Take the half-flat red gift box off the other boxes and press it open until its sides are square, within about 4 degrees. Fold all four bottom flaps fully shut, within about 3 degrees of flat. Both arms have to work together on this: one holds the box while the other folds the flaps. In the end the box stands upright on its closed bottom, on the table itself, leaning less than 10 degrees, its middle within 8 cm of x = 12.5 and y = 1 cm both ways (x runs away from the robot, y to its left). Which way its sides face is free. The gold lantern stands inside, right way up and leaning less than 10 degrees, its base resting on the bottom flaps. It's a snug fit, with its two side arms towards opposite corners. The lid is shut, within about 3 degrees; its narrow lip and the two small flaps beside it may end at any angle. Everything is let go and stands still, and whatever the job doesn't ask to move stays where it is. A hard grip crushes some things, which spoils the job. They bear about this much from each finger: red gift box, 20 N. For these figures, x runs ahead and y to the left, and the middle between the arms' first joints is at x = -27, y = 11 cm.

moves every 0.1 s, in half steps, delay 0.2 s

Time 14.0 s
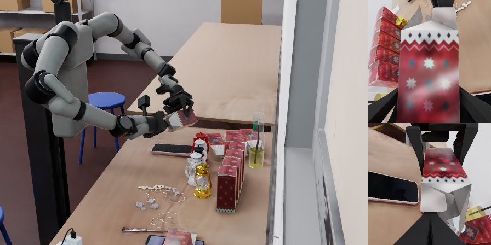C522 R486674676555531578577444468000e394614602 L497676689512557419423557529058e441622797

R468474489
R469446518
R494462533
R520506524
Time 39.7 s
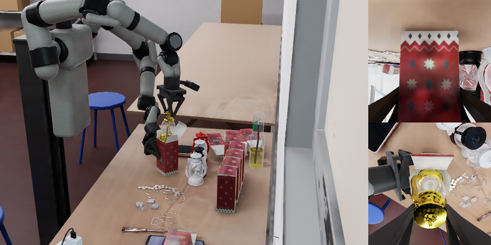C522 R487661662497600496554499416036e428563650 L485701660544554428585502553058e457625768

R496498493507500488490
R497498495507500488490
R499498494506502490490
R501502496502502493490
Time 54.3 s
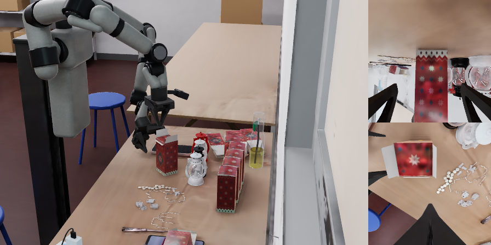C522 R480666649501600500552499415000e419563636 L474701675543554427585503552079e458610770

L504500501
hold
hold
hold
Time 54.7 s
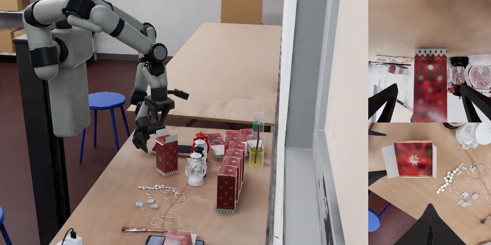C522 R480666649501600500552499415000e419563636 L475701675543554427585502552079e458610770

hold
hold
hold
hold
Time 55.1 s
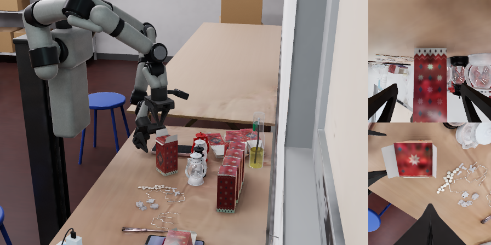C522 R480666649501600500552499415000e419563636 L475700675543553427585502553079e458610770

hold
hold
hold
hold
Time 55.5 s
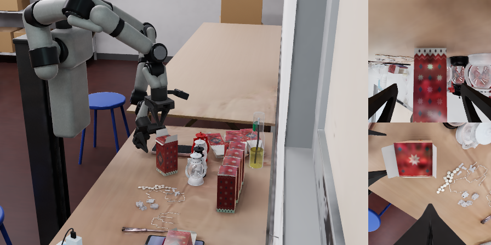C522 R480666649501600500552499415000e419563636 L475700675543553427585502553079e458610770

hold
hold
hold
hold
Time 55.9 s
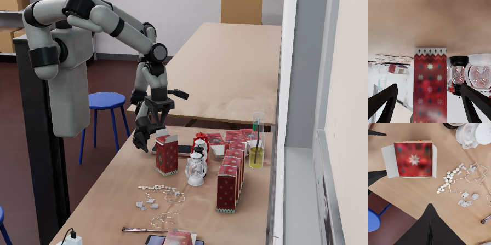C522 R480666649501600500552499415000e419563636 L475700675543553427585502553079e458610770

done
